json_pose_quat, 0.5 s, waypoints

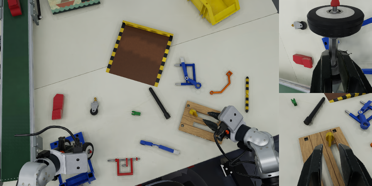R 234 -233 66, 73 47 -49, 55 -84 1, 21. L 268 165 106, 35 -40 -85, -84 27 -47, 10. Camera 78 37 947, 32 -11 -94, -33 -94 0
{"right": {"position": [0.234, -0.233, 0.066], "rotation": [0.141, -0.827, -0.248, -0.484], "gripper": 0.021}, "left": {"position": [0.268, 0.165, 0.106], "rotation": [0.032, -0.537, 0.797, -0.275], "gripper": 0.010}}

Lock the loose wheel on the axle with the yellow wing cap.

{"right": {"position": [0.232, -0.236, 0.063], "rotation": [0.137, -0.831, -0.247, -0.479], "gripper": 0.020}, "left": {"position": [0.268, 0.176, 0.104], "rotation": [0.058, -0.526, 0.809, -0.255], "gripper": 0.000}}
